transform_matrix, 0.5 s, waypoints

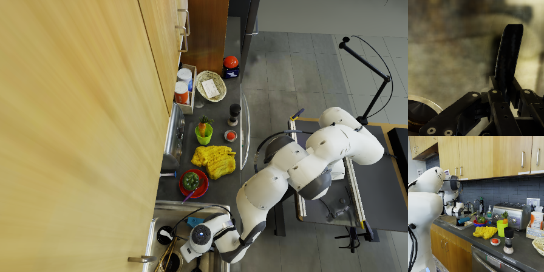R 556 428 18, 2 13 -99, -99 13 -1, 17. Camera 532 422 1226, 3 -45 -89, -100 -6 -1
matrix: -0.124 -0.992 0.022 0.556 -0.984 0.125 0.130 0.428 -0.132 -0.005 -0.991 0.018; gripper: 0.017

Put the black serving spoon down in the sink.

matrix: -0.118 -0.993 0.019 0.556 -0.983 0.119 0.139 0.428 -0.140 -0.003 -0.990 0.018; gripper: 0.000
